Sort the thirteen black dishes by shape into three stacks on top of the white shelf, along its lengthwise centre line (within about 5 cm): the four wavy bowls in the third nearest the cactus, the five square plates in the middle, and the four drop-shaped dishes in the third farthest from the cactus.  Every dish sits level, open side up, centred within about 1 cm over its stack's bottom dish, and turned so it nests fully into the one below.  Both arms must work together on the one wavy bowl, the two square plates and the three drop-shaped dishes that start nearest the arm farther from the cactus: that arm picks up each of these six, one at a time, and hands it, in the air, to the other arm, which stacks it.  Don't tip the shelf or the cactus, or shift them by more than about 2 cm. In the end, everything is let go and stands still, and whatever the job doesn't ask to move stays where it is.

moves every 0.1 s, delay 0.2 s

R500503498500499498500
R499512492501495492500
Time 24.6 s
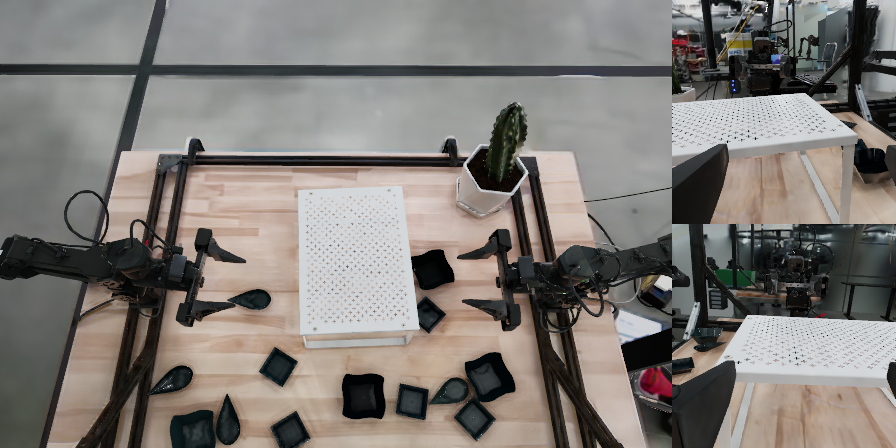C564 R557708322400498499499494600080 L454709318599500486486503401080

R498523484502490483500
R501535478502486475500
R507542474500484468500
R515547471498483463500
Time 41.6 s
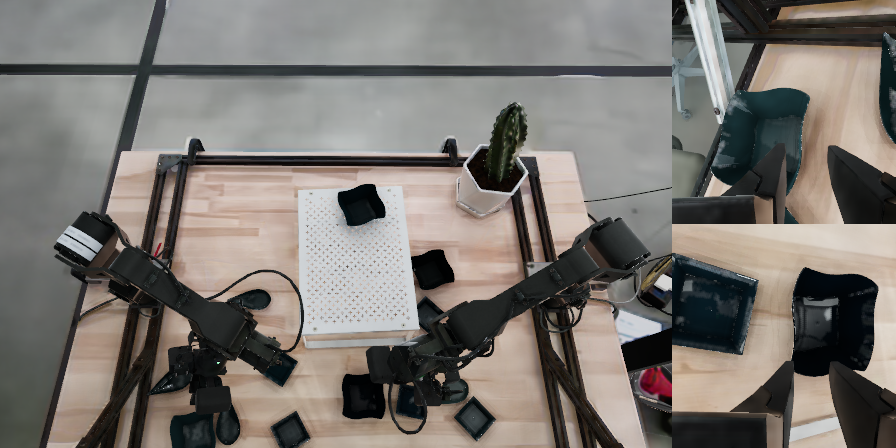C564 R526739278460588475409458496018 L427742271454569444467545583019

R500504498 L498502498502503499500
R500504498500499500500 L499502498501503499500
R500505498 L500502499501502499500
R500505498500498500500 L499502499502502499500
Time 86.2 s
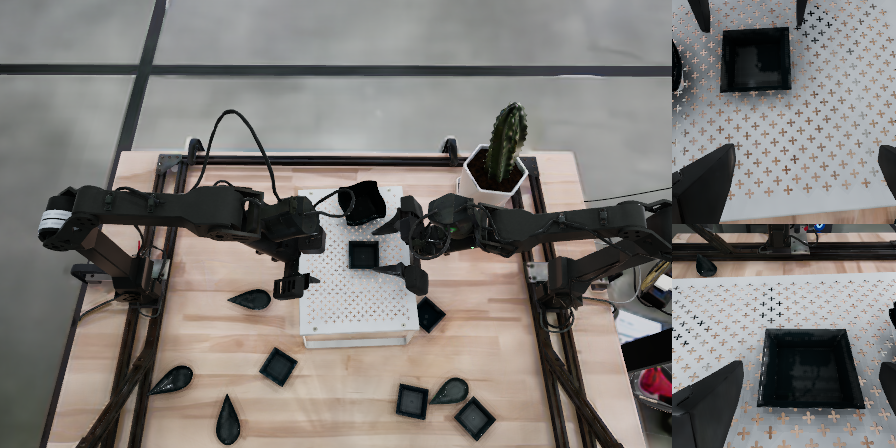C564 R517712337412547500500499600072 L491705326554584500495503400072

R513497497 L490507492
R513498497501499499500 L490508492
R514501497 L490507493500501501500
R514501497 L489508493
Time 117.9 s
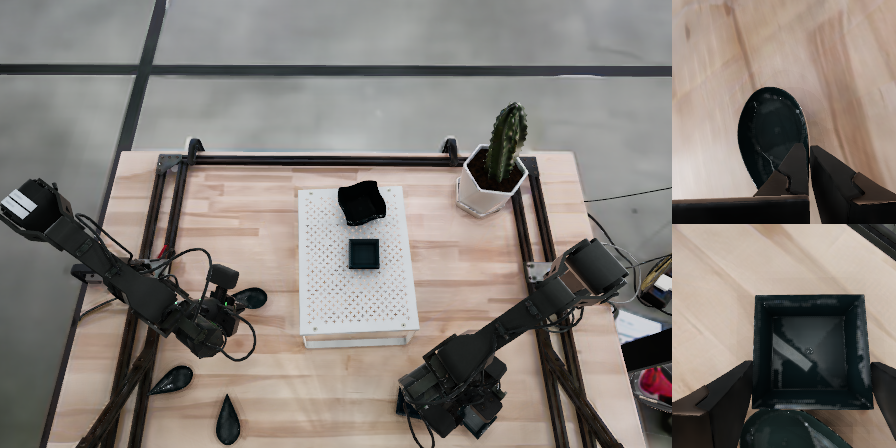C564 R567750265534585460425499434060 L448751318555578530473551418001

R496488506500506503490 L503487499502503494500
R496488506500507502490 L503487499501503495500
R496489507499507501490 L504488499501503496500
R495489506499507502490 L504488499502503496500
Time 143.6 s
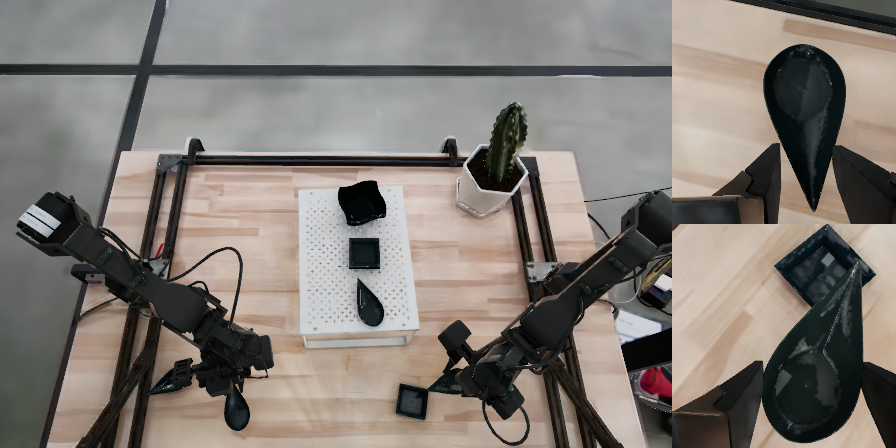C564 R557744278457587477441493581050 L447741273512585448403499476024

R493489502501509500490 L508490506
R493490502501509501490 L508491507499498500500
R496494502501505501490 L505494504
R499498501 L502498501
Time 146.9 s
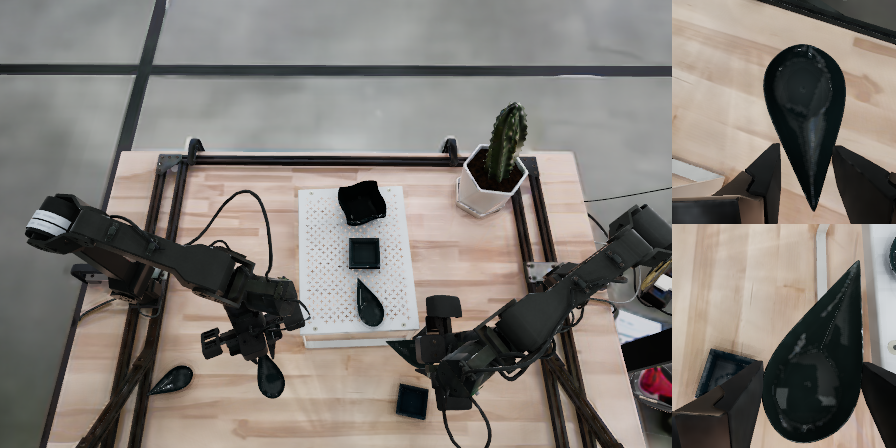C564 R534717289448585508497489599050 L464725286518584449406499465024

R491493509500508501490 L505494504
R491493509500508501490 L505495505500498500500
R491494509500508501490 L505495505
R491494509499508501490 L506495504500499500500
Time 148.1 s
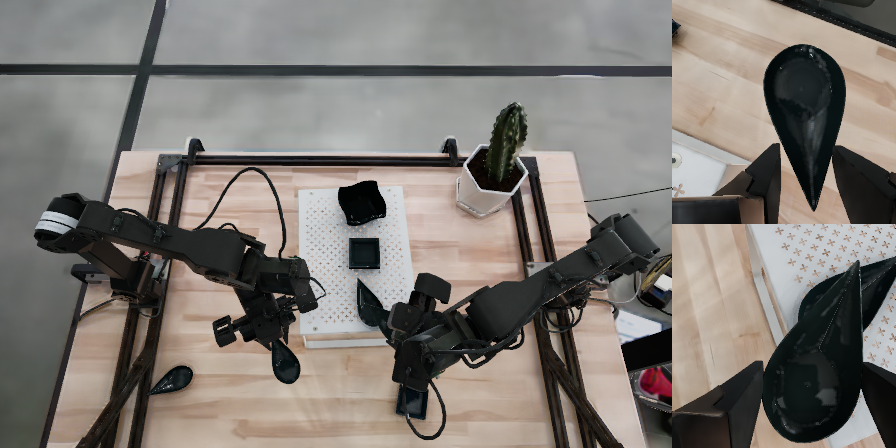C564 R523710300450583524531491595050 L471718291522584451409499459024

R490499510498511501490 L505495504500497500500
R490499510498511501490 L505495504
R490501510498512501490 L505495505500498500500
R491502511498513501490 L506495505500497500500
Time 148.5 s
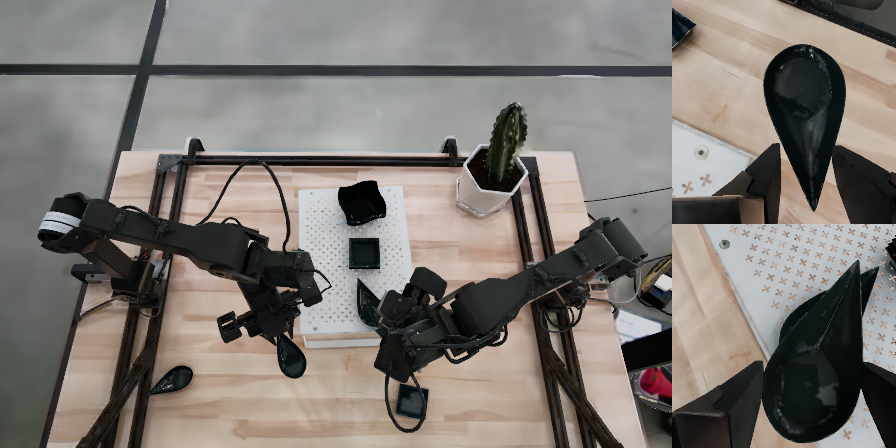C564 R520709304453583530545493589050 L473716293523584451410499456024

R491503510498514502490 L506495505
R491504509497514502490 L506496505500497500500
R492508508497514501490 L506496505500497500500
R494510507496514501490 L506496505500497500500
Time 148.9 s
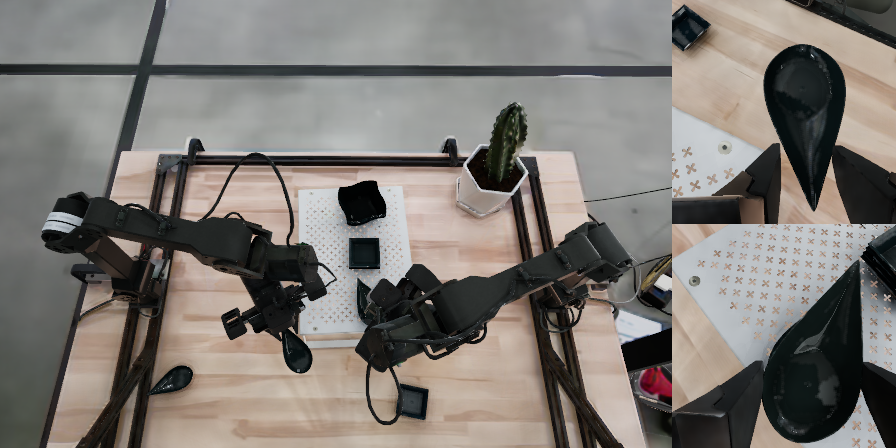C564 R516710308457583536561497579050 L476714295525584452412500453024

R497511504497509500490 L507495505500497500500
R499511502498505500490 L507495506500497500500
R500511500 L506496505500497500500
R500509499 L506496506500497500500
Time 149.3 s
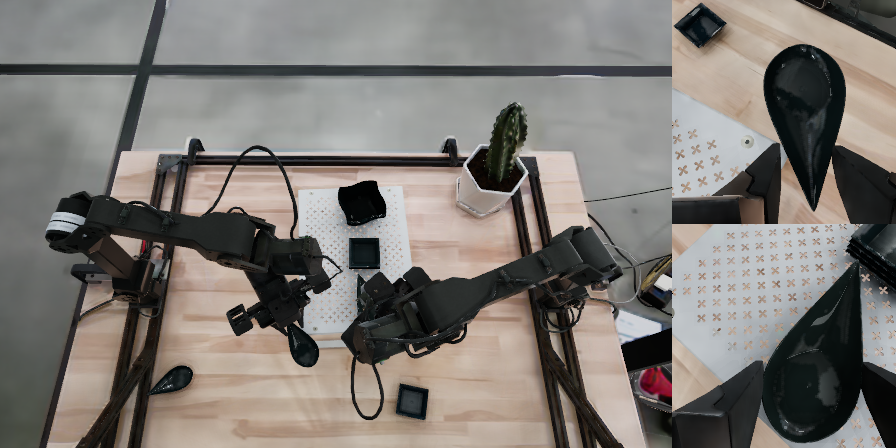C564 R514714311462584539573501569050 L479712297527584453414500449024

R500505499500500500514 L507496506500497500500
R500500500500500500513 L507496506500497500500
R500499500500501500509 L508496506501496500500
R500497500 L507496506501497500500
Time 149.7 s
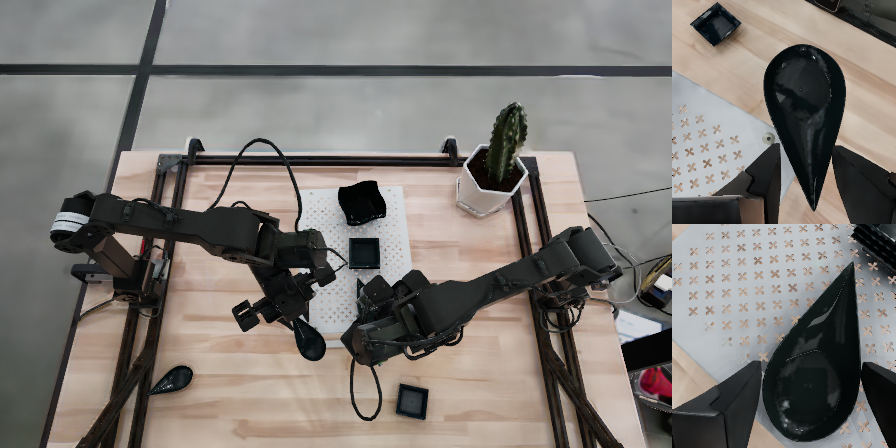C564 R514717310463584539573501568056 L481711299529584455416500446024

R501493499 L508496507500497500500
R502489498 L508496506500497500500
R503488498502498501500 L508496506500497500500
R502488498502496503500 L507496506500497501500
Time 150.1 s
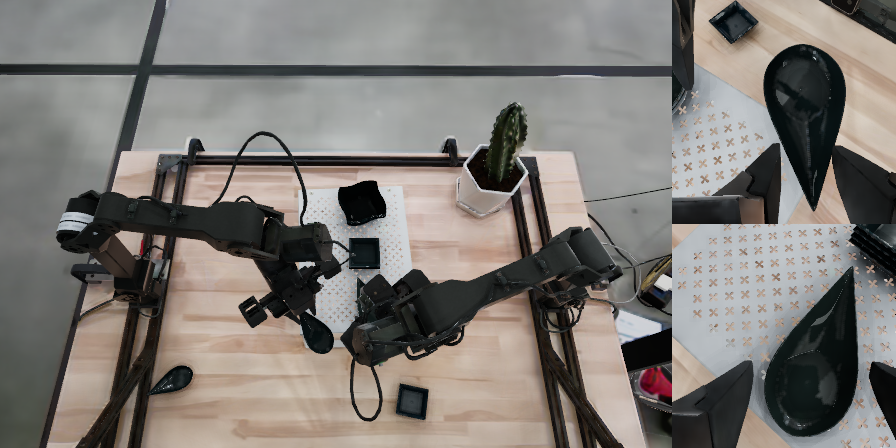C564 R514715310463584539573501568061 L485709302531585457419500442024

R501488499504494505500 L508496507
R500487499506491507500 L509496507500498500500
R500486499507490509500 L509496507500498500500
R499486498507489509500 L509495507500497500500
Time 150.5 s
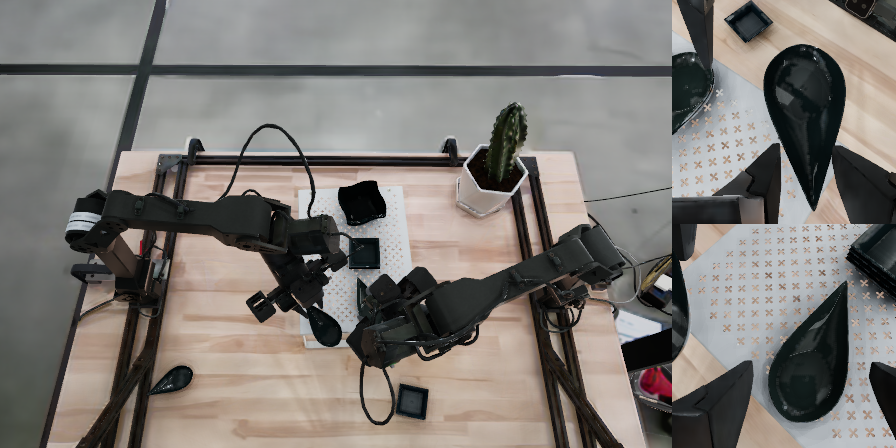C564 R515710309456581540569502572061 L488708304532585458421499439024

R499487499506489509500 L509496508
R499487499507489509500 L509496507500498500500
R499487500507490509500 L508496507
R499486499507490509500 L508496506500499500500
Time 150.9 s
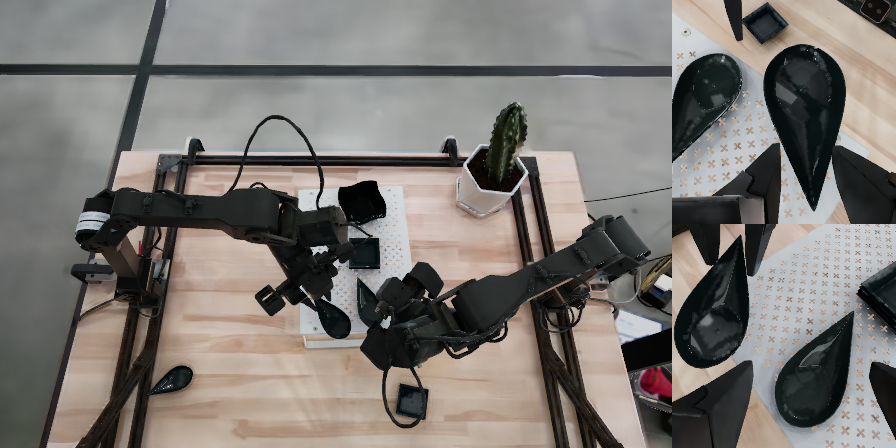C564 R514704309441571538556503583061 L492706307533585459423499436024

R500492499504494505500 L505498504
R499492500503494505500 L504498503500499500500
R499491499504493506500 L504498504
R499492499504494505500 L504498503
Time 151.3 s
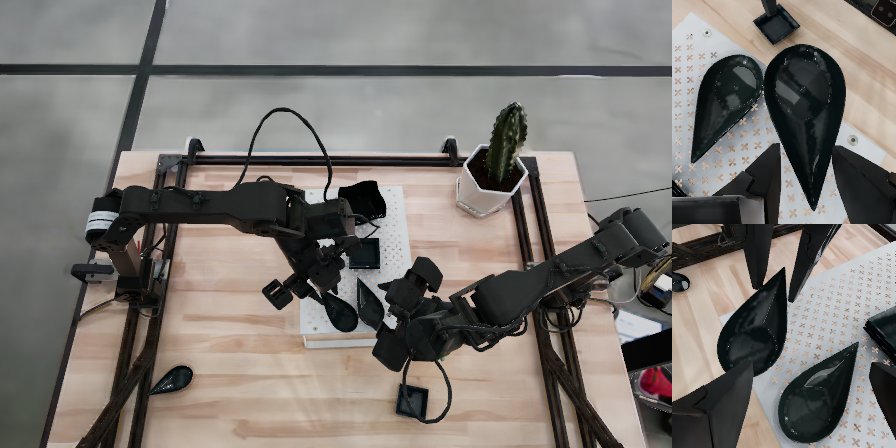C564 R514700308430561535546501589061 L495705309534585460424499435024

R500496500502497502500 L504498504500499500500
L505497504
L505497504
L505498504
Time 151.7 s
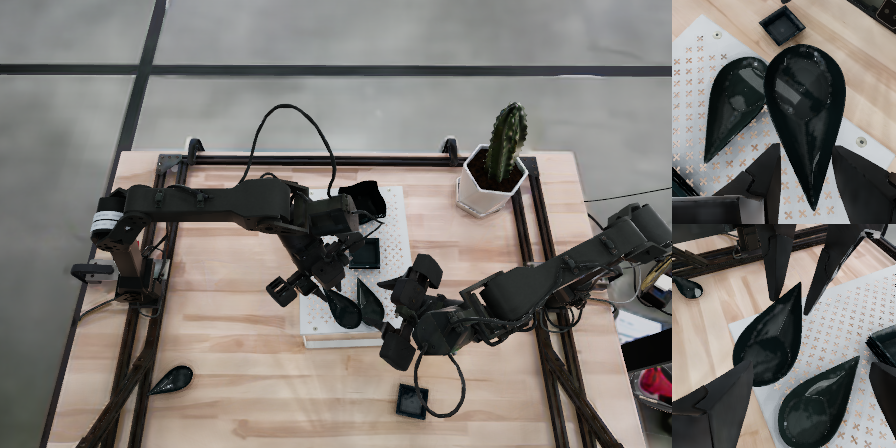C564 R514697308424557533540500592061 L496704311535585460425499434024

L504498503501499500500
L504498503
L503498503
L503498502
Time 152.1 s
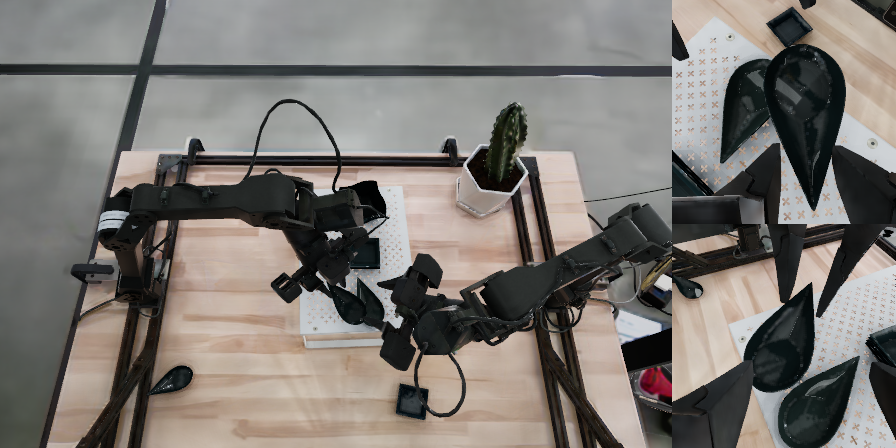C564 R514697308424557533540500592061 L498703312535585461425500434024

L503498503
L503498503
L503499503
L504498503500499500500
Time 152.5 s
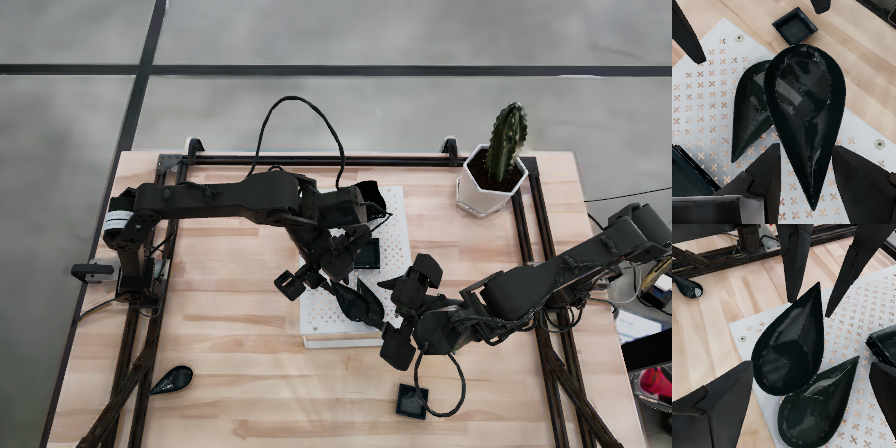C564 R514697308424557533540500592061 L500703314535585461426500433024

L503498502
L503498502
L503498503
L504499503
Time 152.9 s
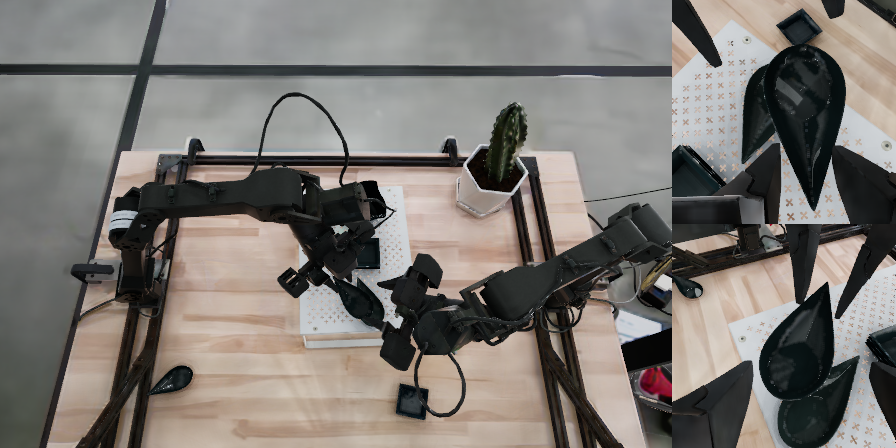C564 R514697308424557533540500592061 L501702314535585461426500433024

L502499501
hold
hold
hold
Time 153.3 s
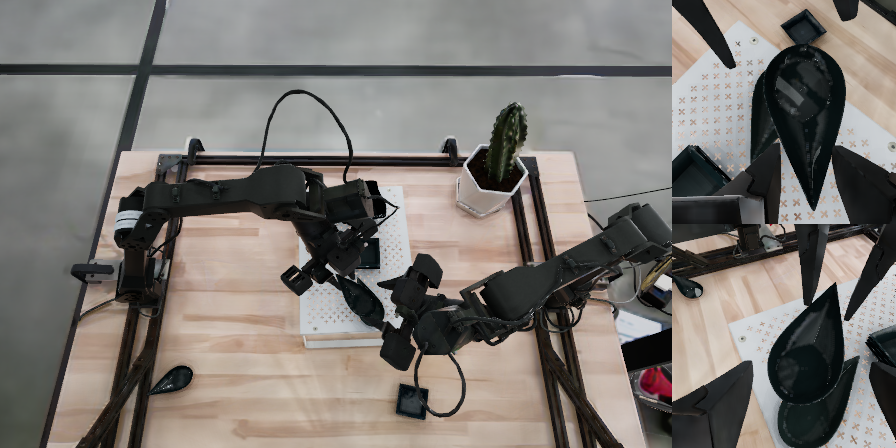C564 R514697308424557533540500592061 L502702315535585462426500432024

R497504501
R493507503
R491508503500501500500
R492508503
R492507503
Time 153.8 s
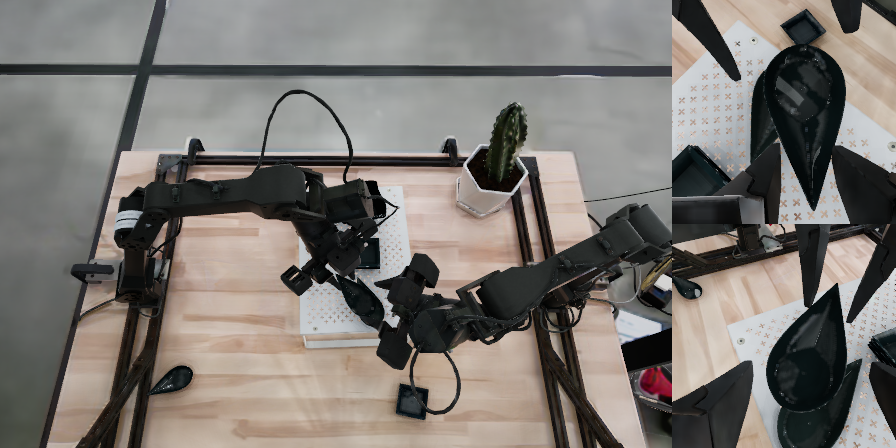C564 R512699309424557533540500592061 L502702315535585462426500432024

R492506504
R493506503
R494504502
R497503501500500500480
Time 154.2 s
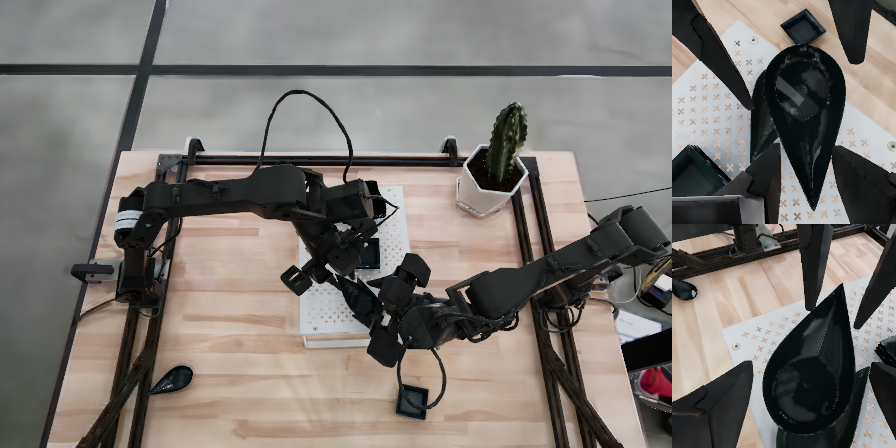C564 R509702310425557533540500591061 L502702315535585462426500432024

R499501500500500500480
R500501500500500500488
R500499500500500500492
R500500500500500500492
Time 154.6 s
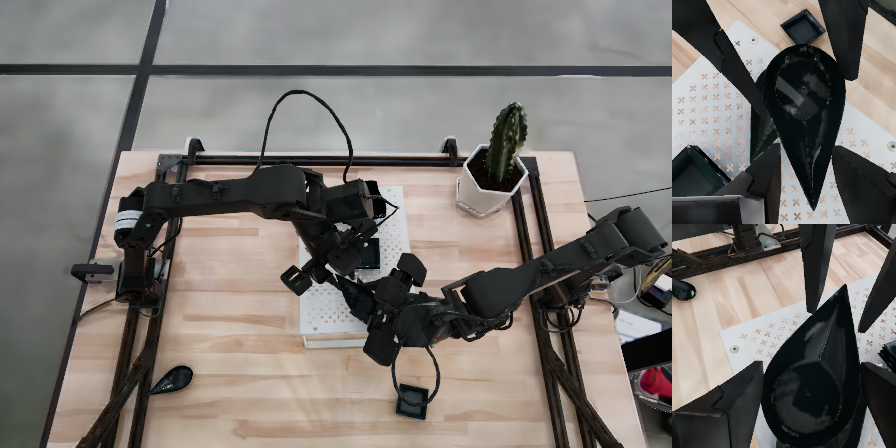C564 R508703310424557533540500592050 L502702315535585462426500432024

R500499500500500500492
L500499500500500500515
L500498501500500500515
L499497501500500500511
L499498502
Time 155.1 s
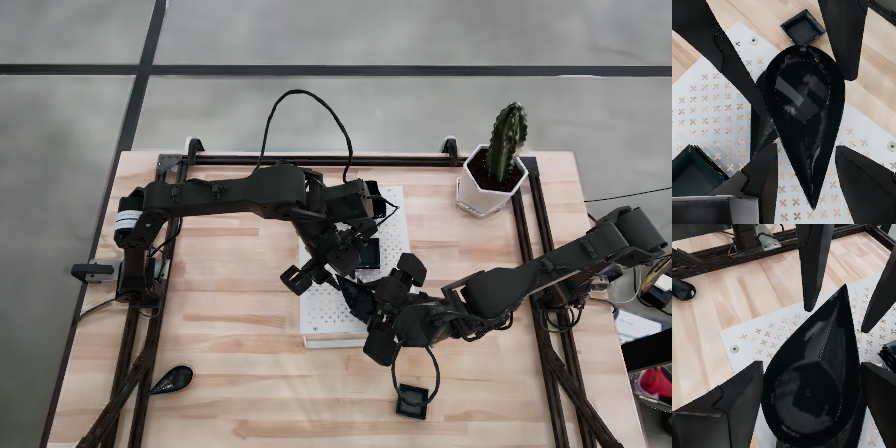C564 R508703310425557533540500592050 L502701315535585462426500432032

R503504500500504500490 L497494503
R507508500500508499490 L496489505
R509512500500513499490 L493490504500504501500
R509511500499515499490 L491493503500507501500
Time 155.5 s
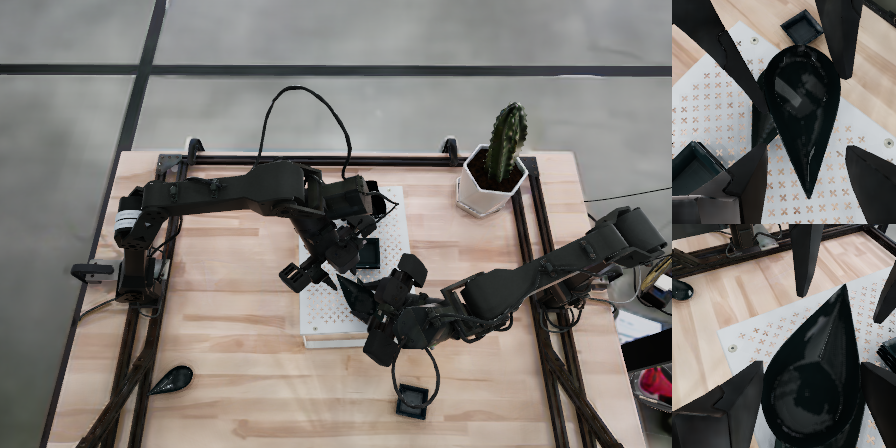C564 R509703310426557536543500590050 L501700316535585461426500432038

R508511501499515500490 L488499499500509502500
R508512501500514501490 L488503497500509502500
R505513500500514501490 L488506495500508502500
R504513500500513501490 L488507494501507502500
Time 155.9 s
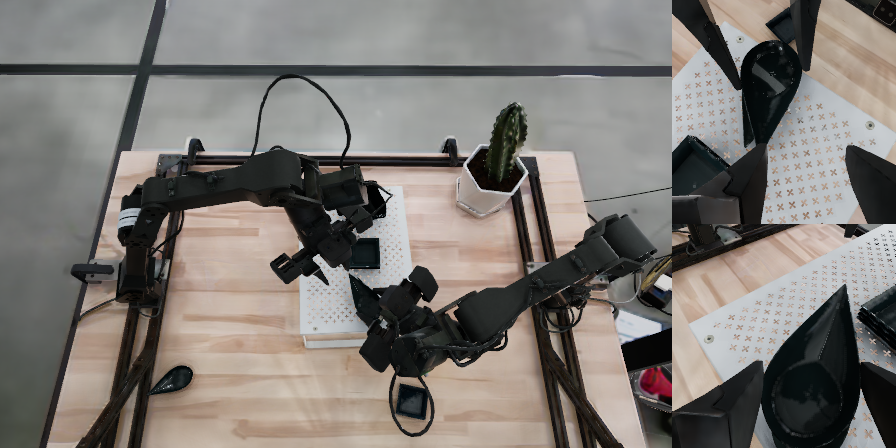C564 R512708311434557549560500580050 L497697317530586458420498439038

R502511500499508500490 L488507494501506501500
R501510500500504500490 L487507494500506501500
R500510500 L488507494500506501500
R500509500 L489506495500505501500
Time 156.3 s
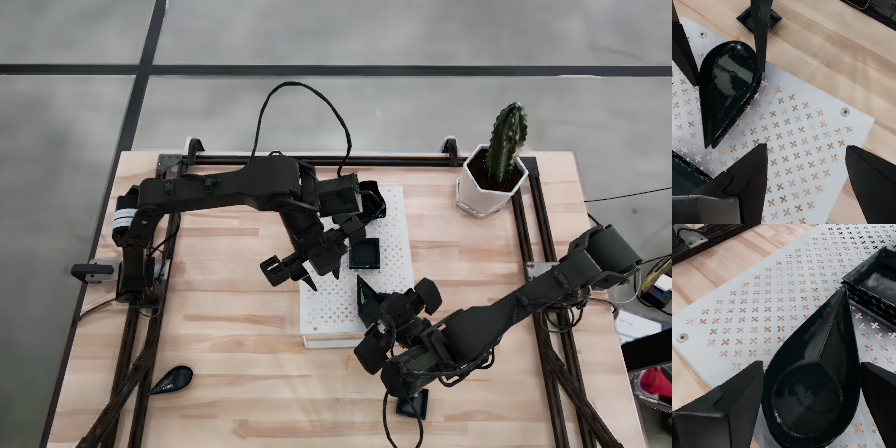C564 R514713311442556558571500571050 L492700315524587456415497448038

R500504500500501500514 L489507495500505501476
R500501500500501500513 L489507494500505501476
R500497499500500500509 L489507494500505501485
R501495499 L489507494500505501500
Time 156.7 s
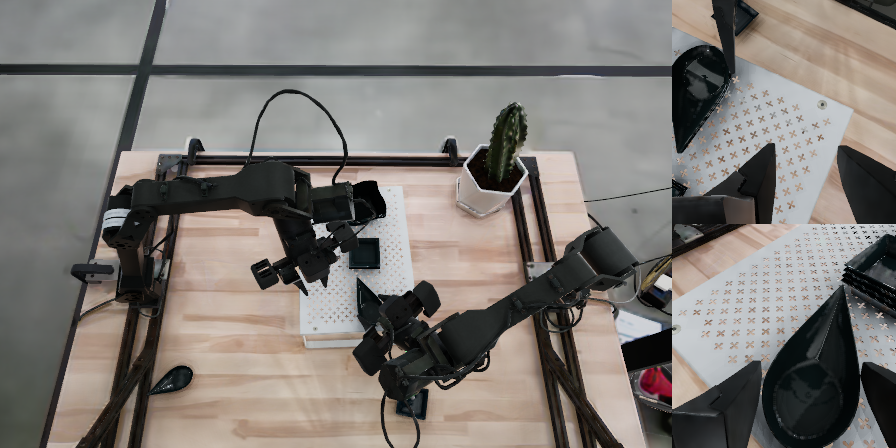C564 R514715311442556559572500570056 L488702313519587454411495454022

R502494499 L490507494501505501500
R503491498 L489508494501504501500
R503489497 L488508494500504502500
R503489497500500499500 L490508495500504501500
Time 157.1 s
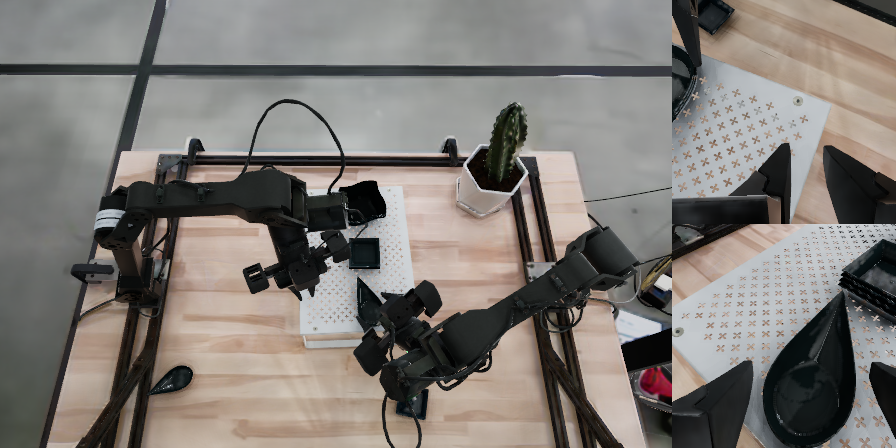C564 R514713310442557559572500570061 L483705310515587453408494460014

R504491495500498498500 L490507495500505501500
R505493493500497496500 L489507494500505501500
R505495490500497496500 L489507494500504501500
R506497489499497496500 L489508494500504501500
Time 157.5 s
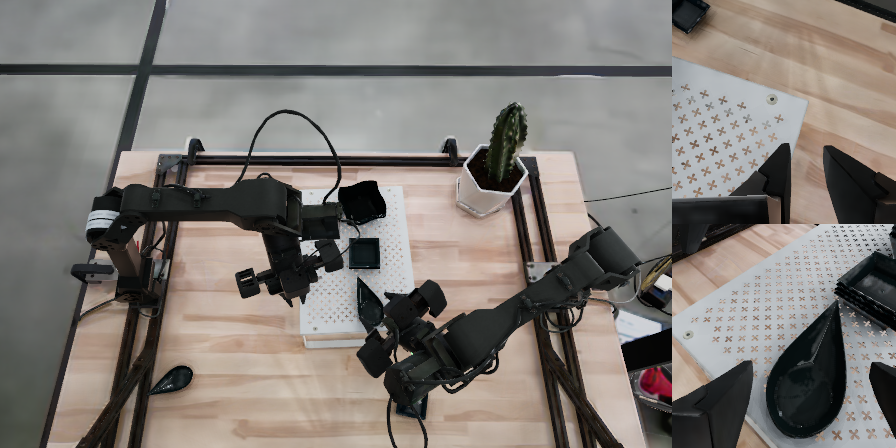C564 R516709308443558558571499571061 L479708308510587452406493466014

R506500489500497497500 L490508494500504501500
R506501489499497497500 L490508494500504501500
R505502490499498497500 L490507494500504501500
R505503489499498497500 L489508494500504501500
